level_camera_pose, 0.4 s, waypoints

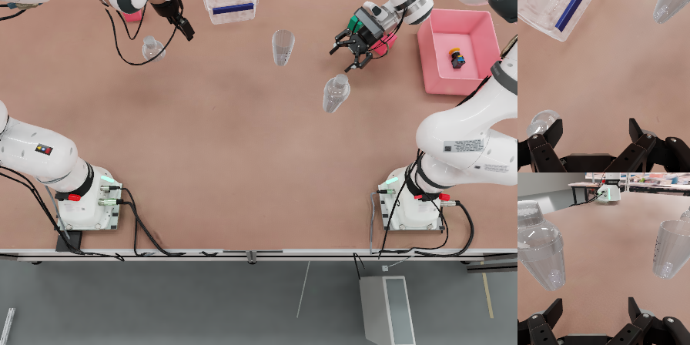R 301 962 763, -72 52 -46, -55 -2 84, 89. L -239 821 772, 13 98 15, 68 3 -73, 89. Camera 1035, 1 94 33, 100 -1 0
R575741441428552454445498584089 L440705443513598515568503427089

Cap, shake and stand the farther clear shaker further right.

R564737451422543455450499586089 L425712449517597519572501431088
